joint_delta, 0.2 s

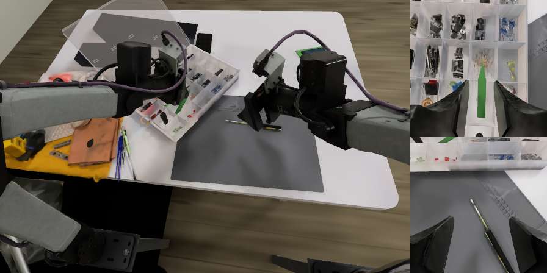R joints 25 99 55 12 -28 -15, 384 -51 113, 49 74 -46, 83 -56 -1, 75. L joints -15 103 57 12 14 9, 448 154 86, 72 -44 -54, -52 -85 0, 32. Camera 50 1 561, 45 11 -88, 12 -99 -7

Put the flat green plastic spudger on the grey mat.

R500500500499500500501 L496544531510501501499
